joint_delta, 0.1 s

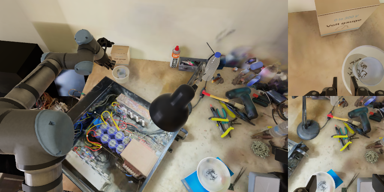R joints -71 -54 -111 -78 82 15, 373 -406 438, 48 1 -88, 2 -100 0, 88. L joints -84 -140 -59 -56 79 13, 878 254 103, 28 -16 -95, -18 -98 11, 24. Camera 227 -43 865, 52 7 -85, 13 -99 0

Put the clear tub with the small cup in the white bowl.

L494456516531502494499
